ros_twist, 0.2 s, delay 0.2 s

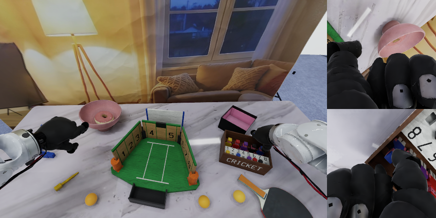R 498 -410 84, -14 -22 -97, -94 34 6, 26, tips -56 -113 190, -45 -147 200, -50 -116 104, -25 -109 113, -14 -106 107. L 464 294 195, 26 -14 -96, 96 -11 27, 33, tips -24 117 209, -10 148 210, -23 116 122, -2 109 119, 11 106 111. Camera 164 -9 619, 72 1 -69, 0 -100 -2

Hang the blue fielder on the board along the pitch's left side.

right_twist: {linear: {x: 0.004, y: 0.003, z: -0.020}, angular: {x: 0.00, y: 0.00, z: 0.00}}
right_gripper: {position: 0.025}
right_thumb: {thumb_x: 0.000, thumb_y: 0.000, thumb_z: 0.000}
right_index: {index_x: 0.006, index_y: 0.011, index_z: -0.006}
right_middle: {middle_x: 0.000, middle_y: 0.000, middle_z: 0.000}
right_ring: {ring_x: 0.000, ring_y: 0.000, ring_z: 0.000}
right_little: {little_x: 0.000, little_y: 0.000, little_z: 0.000}
left_twist: {linear: {x: 0.000, y: 0.000, z: 0.000}, angular: {x: 0.00, y: 0.00, z: 0.00}}
left_gripper: {position: 0.034}
left_thumb: {thumb_x: 0.000, thumb_y: 0.000, thumb_z: 0.000}
left_index: {index_x: 0.000, index_y: 0.000, index_z: 0.000}
left_middle: {middle_x: 0.000, middle_y: 0.000, middle_z: 0.000}
left_ring: {ring_x: 0.000, ring_y: 0.000, ring_z: 0.000}
left_little: {little_x: 0.000, little_y: 0.000, little_z: 0.000}
